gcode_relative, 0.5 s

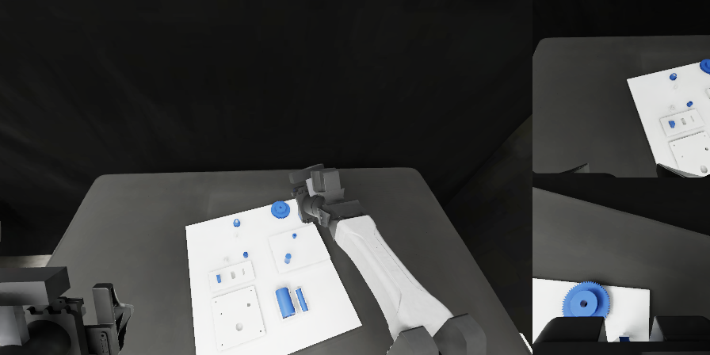R 615 -144 37, 65 23 -73, 33 -94 0, 9. L 341 243 228, 76 -2 -65, -3 -100 0, 74. Camera 269 -7 642, 63 -4 -77, -6 -100 1

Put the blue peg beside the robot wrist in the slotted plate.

T1 G91 G1 X-2.0 Y5.1 Z44.5 A0.5 B-3.5 C0.0 S0.0
T2 G91 G1 X0.0 Y0.0 Z0.0 A0.0 B0.0 C0.0 S73.7
